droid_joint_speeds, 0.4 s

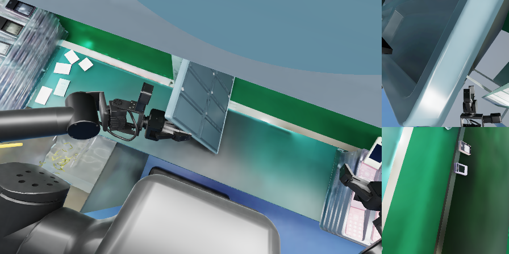R joints 19 -20 -39 -147 4 76 60, 356 -407 261, 77 21 -60, 26 -96 0, 107. L joints -13 77 -57 -128 72 3 -25, 275 82 210, 16 -95 -25, -81 -27 51, 22. Camera 162 23 850, 20 8 -98, 36 -93 0

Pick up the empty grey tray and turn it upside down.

[0.00, 0.00, 0.00, 0.00, 0.00, 0.00, 0.00, 0.00, -0.04, -0.11, 0.01, 0.16, -0.03, 0.02, -0.08, 1.00]
